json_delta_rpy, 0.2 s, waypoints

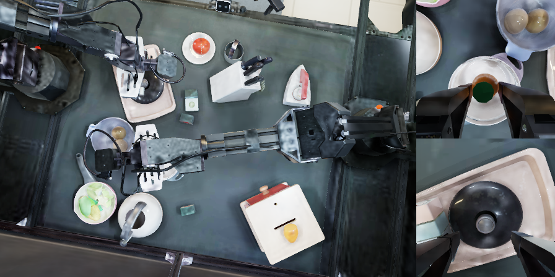R -35 -189 62, 0 1 -100, 100 10 0, 59. L 179 -111 81, 7 -19 -98, -95 -30 -1, 28. Camera 165 37 785, -9 -2 -100, -17 99 0

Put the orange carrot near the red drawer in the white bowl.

{"right": {"position": {"x": -0.2, "y": 0.0, "z": 0.1}, "grip": 1.00}, "left": {"position": {"x": -0.3, "y": 0.9, "z": -7.0}, "rotation": {"roll": 0.0, "pitch": 0.0, "yaw": -0.1}, "grip": 0.28}}
